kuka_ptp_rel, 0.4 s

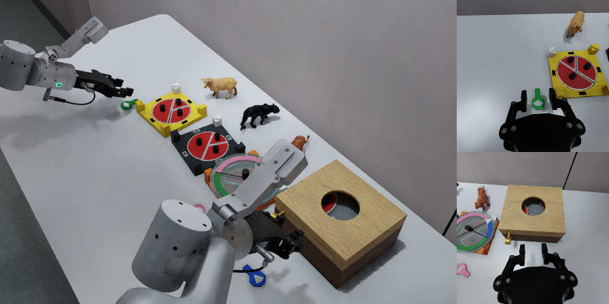R joints 28 58 -40 -117 87 35 -44, 513 -236 140, 78 11 -61, 14 -99 1, 29. L joints 0 53 19 -108 -68 26 35, 505 338 59, 82 7 -57, 8 -100 -1, 39. Camera 203 -529 717, 41 58 -70, 82 -57 0

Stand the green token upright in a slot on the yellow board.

R: GRIP(30.3)
L: PTP_REL {A1 0.04, A2 -0.59, A3 0.90, A4 1.32, A5 1.17, A6 -1.12, A7 -0.85}
L: GRIP(39.2)
